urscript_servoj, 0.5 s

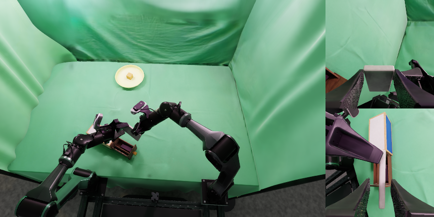R joints 44 101 -80 43 53 -32, 214 88 179, -13 66 -74, 79 -38 -47, 33. L joints -9 53 -24 -69 36 -3, 220 149 161, 51 -68 -52, 33 -41 85, 49. Camera -129 -48 1019, 48 2 -88, 7 -100 1
servoj([0.7619, 1.7642, -1.3904, 0.7472, 0.9283, -0.5633]) # right
rq_move(171) # right
servoj([-0.1506, 0.9271, -0.4139, -1.2127, 0.6273, -0.0547]) # left
rq_move(131) # left

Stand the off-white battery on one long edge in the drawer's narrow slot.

servoj([0.7851, 1.7948, -1.3798, 0.7607, 0.8762, -0.5779]) # right
rq_move(168) # right
rq_move(240) # left
